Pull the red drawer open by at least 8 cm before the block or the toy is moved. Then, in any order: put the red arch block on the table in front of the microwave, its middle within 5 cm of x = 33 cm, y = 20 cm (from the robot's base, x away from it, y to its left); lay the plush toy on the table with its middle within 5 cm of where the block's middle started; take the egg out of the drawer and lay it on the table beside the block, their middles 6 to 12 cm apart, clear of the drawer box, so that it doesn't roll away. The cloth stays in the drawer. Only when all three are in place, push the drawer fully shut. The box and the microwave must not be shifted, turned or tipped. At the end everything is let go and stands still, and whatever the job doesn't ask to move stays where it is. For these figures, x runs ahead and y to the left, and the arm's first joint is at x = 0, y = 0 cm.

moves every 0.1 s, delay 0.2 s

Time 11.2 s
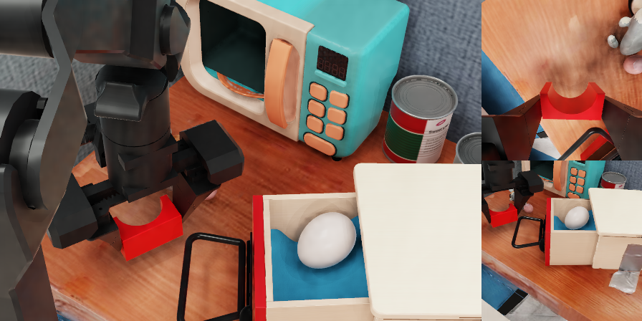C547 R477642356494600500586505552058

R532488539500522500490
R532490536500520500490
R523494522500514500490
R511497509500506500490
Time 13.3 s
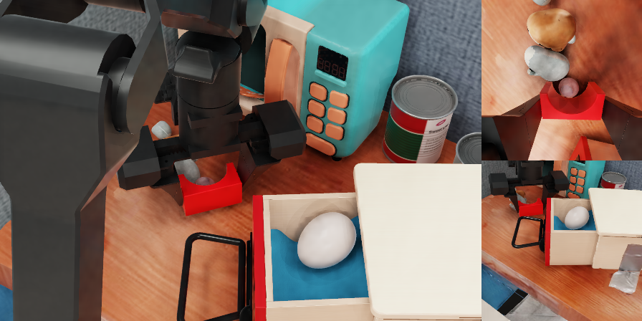C547 R491647372495600501595505530058

R499500500500500500522
hold
R500494500
R500488499
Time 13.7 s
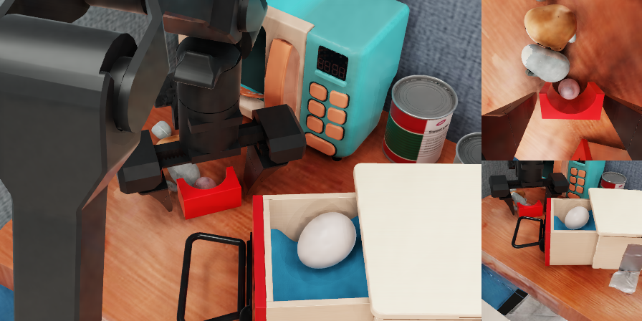C547 R491648371495600501595505530081

R501484499
R500485499
R500484500
R500485500
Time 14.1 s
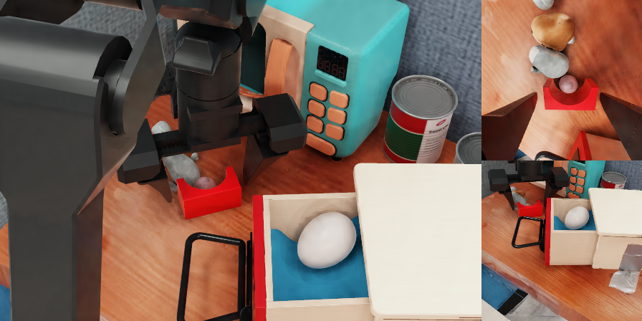C547 R491644371495600501595505530080

R500486500500500500487
R500485500500500500487
R500485500
R500485500
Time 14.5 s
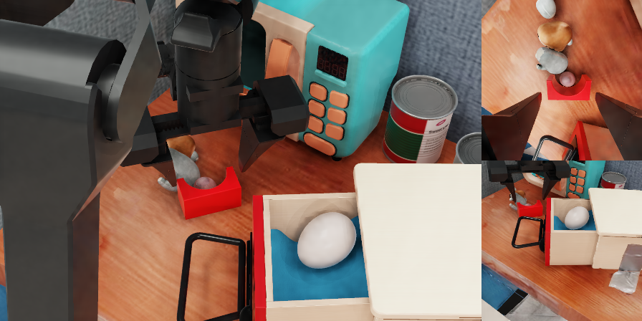C547 R492638372495600501595505530067

R500486499
R500485500
R499491499
R500497500
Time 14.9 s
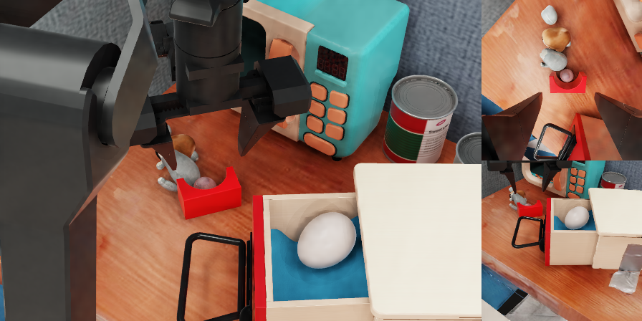C547 R492632372495600501595505530067

hold
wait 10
R490503508501493498500
R472510520504480495500
R465511524506476494500
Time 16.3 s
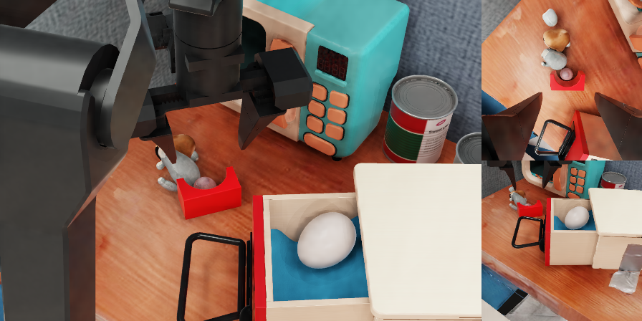C547 R491631372495600501595505531067

R480506513503486496500
R496501503501497499500
R502500499
hold
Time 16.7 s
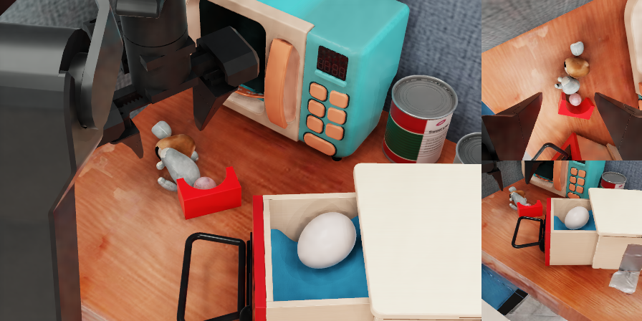C547 R482634379499600505585498553067

hold
hold
R500502504505505502500
R498505507511509503500
R498506508513512504500
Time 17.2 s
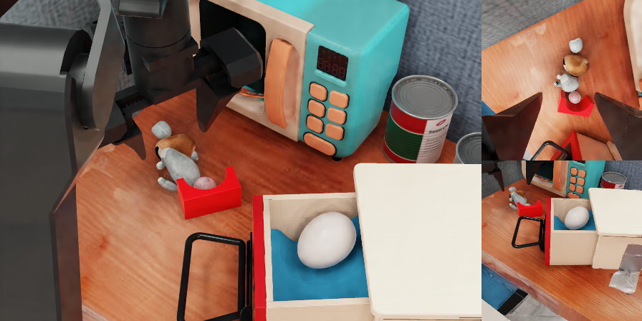C547 R482634379499600506586497552067

R499506507513513505500
R499505507513513505500
R500506507513513504500
R499506506513513505500
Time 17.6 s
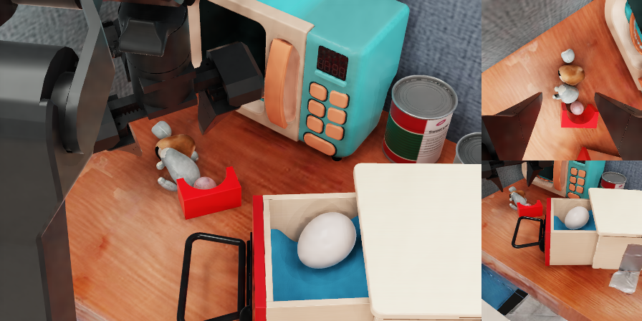C547 R482637382497596526594494533067

R499505505513512505500
R499507506508507503500
R500510506502503501500
R500511507
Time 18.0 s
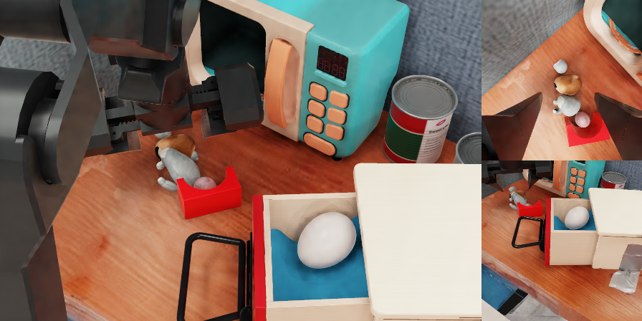C547 R481639384498591541598494518067

R500512506
R501512506
R500512506
R500512507
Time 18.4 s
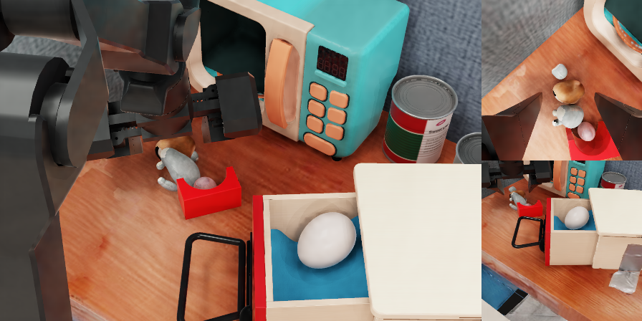C547 R481643387498591542598494517067

R500512506
R500508504500500500495
R501502502500500500495
R500499500500500500492
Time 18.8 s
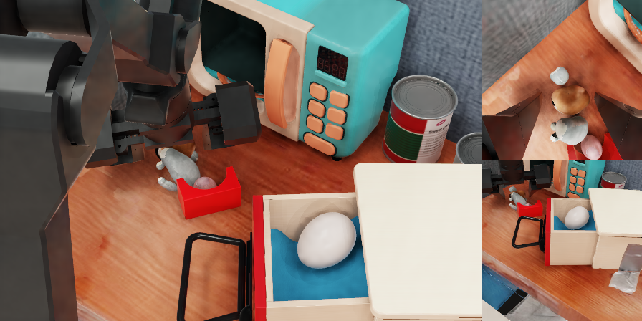C547 R481648389498591542598494517064

R500500500500500500492
R500501500500500500495
R501500500500500500492
R500501499500500500492
